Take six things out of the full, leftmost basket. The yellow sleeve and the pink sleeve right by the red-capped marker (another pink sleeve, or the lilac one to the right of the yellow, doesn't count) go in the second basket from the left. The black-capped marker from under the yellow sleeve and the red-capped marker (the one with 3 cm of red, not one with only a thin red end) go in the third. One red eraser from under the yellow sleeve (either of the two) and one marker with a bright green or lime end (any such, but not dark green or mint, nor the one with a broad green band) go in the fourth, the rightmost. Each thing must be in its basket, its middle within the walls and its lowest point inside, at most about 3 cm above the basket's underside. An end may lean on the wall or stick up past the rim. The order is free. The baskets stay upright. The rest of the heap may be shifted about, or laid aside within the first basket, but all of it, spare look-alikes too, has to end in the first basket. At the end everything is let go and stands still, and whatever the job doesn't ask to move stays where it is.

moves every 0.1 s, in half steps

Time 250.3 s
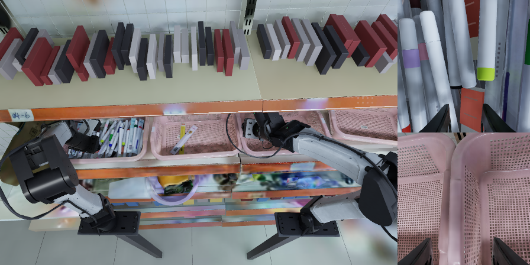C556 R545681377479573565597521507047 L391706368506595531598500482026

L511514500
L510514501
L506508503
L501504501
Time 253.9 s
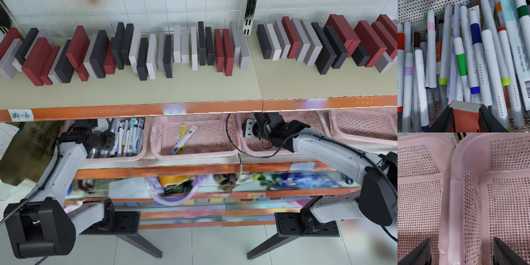C556 R545681377479573565597521507047 L409687366489583554598519490020

L497502494
L497498497
L497496497
hold
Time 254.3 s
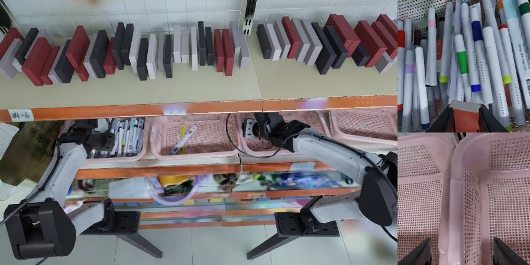C556 R545681377479573565597521507047 L409687366488583554598519491020

hold
hold
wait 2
L530494507506500500500
L560488511510500498500
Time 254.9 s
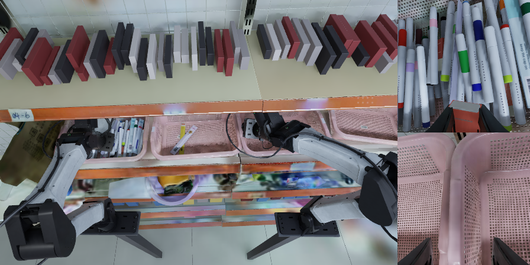C556 R545681377479573565597521507047 L409687365488583554598520492020

L555488512510500498500
L557482516514496497500
L557478519517492497500
L577472525523494497500
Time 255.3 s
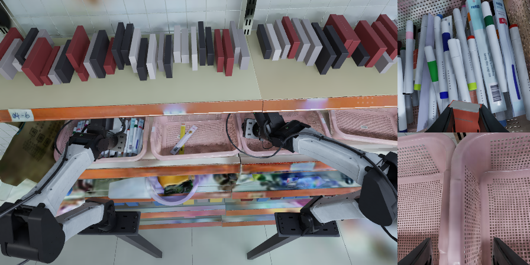C556 R545681377479573565597521507047 L422685366491581558597520488020

L555474523520492497500
L553472526521488495500
L558472529521488495500
L578468532523490494500
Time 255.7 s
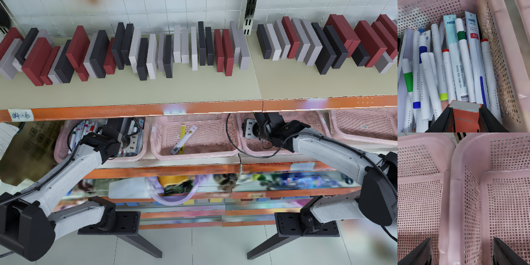C556 R545681377479573565597521507047 L432685367492577563597520489020

L558464532523490494500
L560460536523488491500
L567460537524488490500
L587462537522490488500
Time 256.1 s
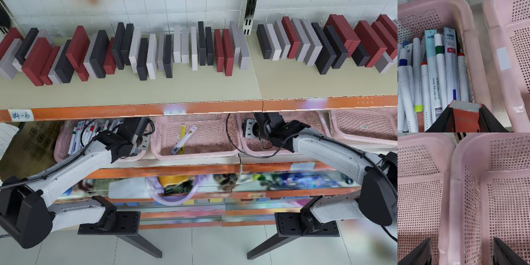C556 R545681377479573565597521507047 L443683369492574567598519490020

L567466532518492490500
L565470530517490488500
L571474530515488487500
L591480530514490486500
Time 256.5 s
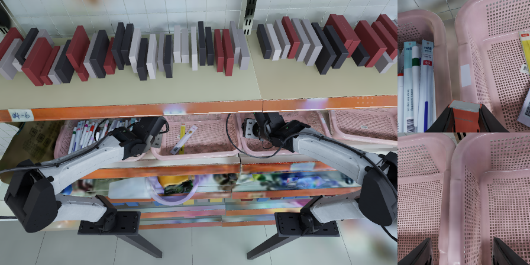C556 R545681377479573565597521507047 L454683372494572569598516492020

L572480526513492487500
L570484526511490486500
L574488525507490484500
L592494526505492483500
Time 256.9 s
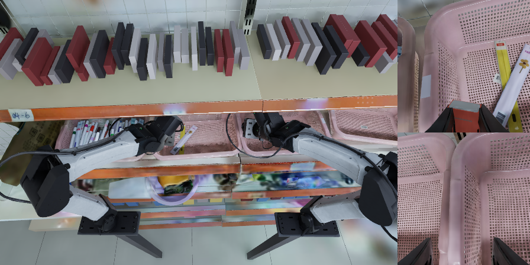C556 R545681377479573565597521507047 L465684374496572570599511494020

L572494520505494486500
L571498519505492486500
L577502519503492486500
L595506523501492484500
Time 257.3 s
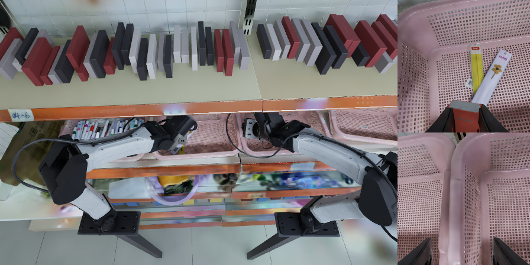C556 R545681377479573565597521507047 L476686376499573569600506496020

L570504518501494487500
L561518518500494489500
L560532519496494490500
L565534519496496490500
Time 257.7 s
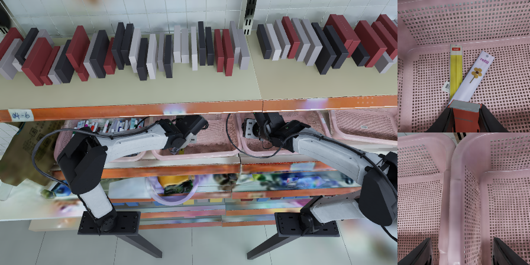C556 R545681377479573565597521507047 L484691378499574567600503499020

L562550519494498492500
L555558518493500493500
L551566522491500494500
L547572523490500496500
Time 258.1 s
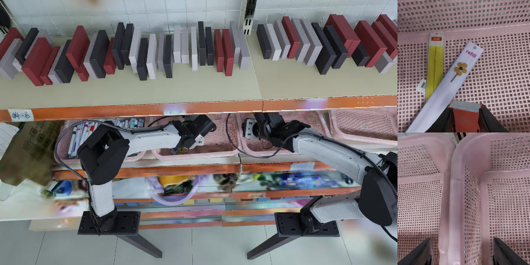C556 R545681377479573565597521507047 L490701380498578562600503499020

L544568523491500497500
L541564524493502496500
L534540519497500494500
L524518515
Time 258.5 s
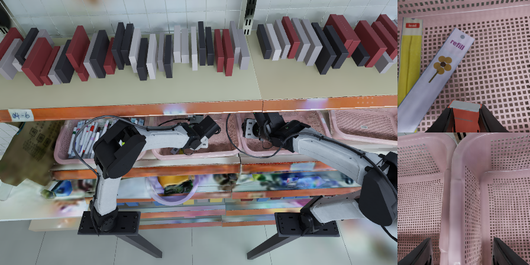C556 R545681377479573565597521507047 L494710382498580559600503499020

L519510510
L517510508
L517510508
L514510505
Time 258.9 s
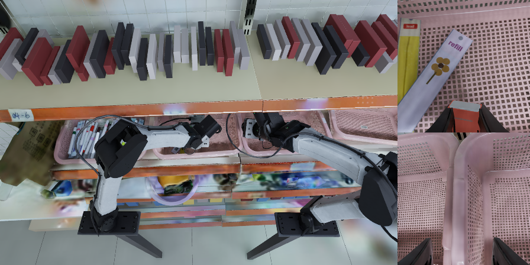C556 R545681377479573565597521507047 L495710383499580560600502499020

L509510503499500499514
L504508499497500500515
L500506497497502500510
L499492499
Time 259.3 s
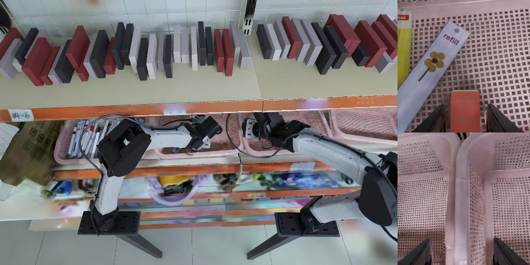C556 R545681377479573565597521507047 L496713383500581558600501499034

L497486500
L496486501
L496464490
L496442482
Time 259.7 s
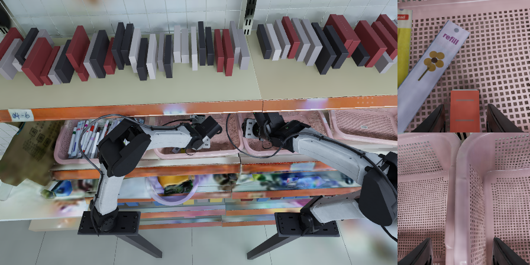C556 R545681377479573565597521507047 L496712382500582558600501499034

L497406469510500501500
L498382465518498501500
L500384463524498501500
L494398469525498503500
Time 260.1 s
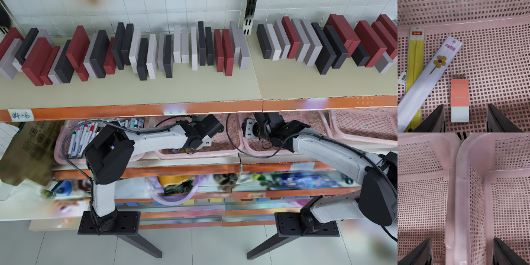C556 R545681377479573565597521507047 L497698378503578563600499497034

L486438483517496505500
L482470493510494507500
L483490497506494508500
L486494497504496507500
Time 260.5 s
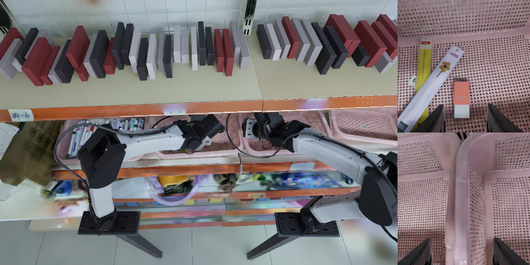C556 R545681377479573565597521507047 L497691377502574567600499498034

L489494497503498506500
L491494497
L494494497
L497494497
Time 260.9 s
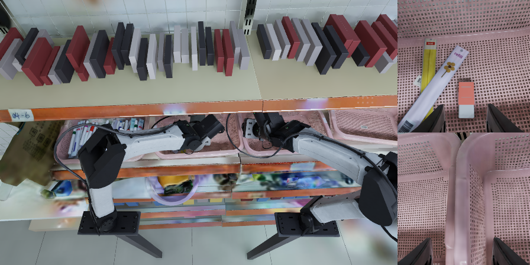C556 R545681377479573565597521507047 L496691377500574568600502499034

L500494497
L500494500
L500494500
L500496500
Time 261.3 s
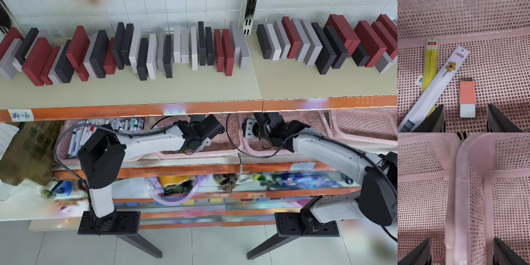C556 R545681377479573565597521507047 L495691376499573568600502499034

hold
hold
hold
hold
L472498498499500501494
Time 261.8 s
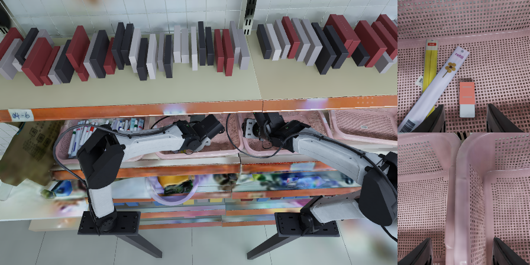C556 R545681377479573565597521507047 L495690376500573568600502499032

L442496494499500504494
L416494491497500506488
L408494494496502507489
L409498495494504509493
